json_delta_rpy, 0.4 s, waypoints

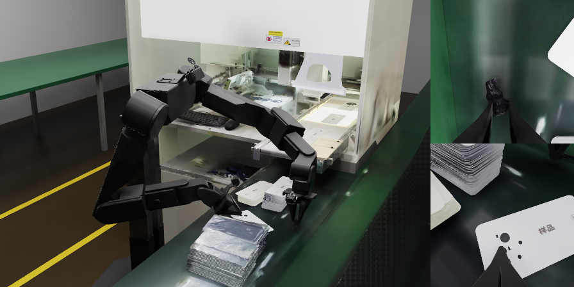R 384 -41 14, 71 36 -61, 45 -89 0, 0. L 590 -51 31, -4 -18 -98, -99 17 1, 19. Base. Camera 801 -1574 852, -29 89 -34, 95 31 0

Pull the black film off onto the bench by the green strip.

{"right": {"position": {"x": -5.0, "y": -1.7, "z": -7.9}, "rotation": {"roll": -0.5, "pitch": 1.5, "yaw": -0.1}}, "left": {"position": {"x": 11.5, "y": -3.0, "z": -7.8}, "rotation": {"roll": -0.5, "pitch": -0.3, "yaw": 0.5}, "grip": 0.00}, "base": {"forward": -0.1, "left": 0.0, "turn_left": 0.0}}
